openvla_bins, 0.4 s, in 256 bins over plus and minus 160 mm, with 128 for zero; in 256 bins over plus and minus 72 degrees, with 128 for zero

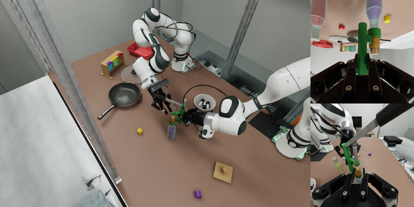R 75 45 1060, 52 85 -2, -78 47 -41, 29. L 150 64 1059, -67 -12 73, -64 60 -48, 21. Camera 1100, 0 -65 -76

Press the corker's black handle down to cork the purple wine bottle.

132 66 124 128 131 132 1 128 128 128 128 128 128 0
